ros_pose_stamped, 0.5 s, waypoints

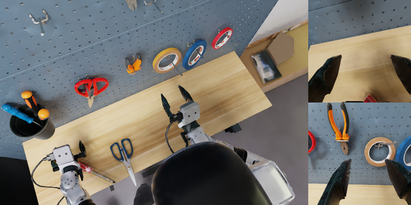R 291 -96 233, 100 7 3, 7 -100 1, 59. L 304 296 51, 85 3 -52, -7 -98 -16, 82. Camera 97 44 821, 30 -13 -94, -39 -92 0
right_pose: {position: {x: 0.2908, y: -0.0958, z: 0.2329}, orientation: {x: -0.695, y: -0.029, z: -0.718, w: 0.020}}
right_gripper: {position: 0.0594}
left_pose: {position: {x: 0.3040, y: 0.2962, z: 0.0510}, orientation: {x: -0.868, y: 0.071, z: -0.488, w: 0.055}}
left_gripper: {position: 0.0818}

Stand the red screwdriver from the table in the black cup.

right_pose: {position: {x: 0.2688, y: -0.1423, z: 0.2244}, orientation: {x: -0.725, y: -0.023, z: -0.688, w: 0.017}}
right_gripper: {position: 0.0601}
left_pose: {position: {x: 0.3040, y: 0.2964, z: 0.0511}, orientation: {x: -0.868, y: 0.071, z: -0.488, w: 0.055}}
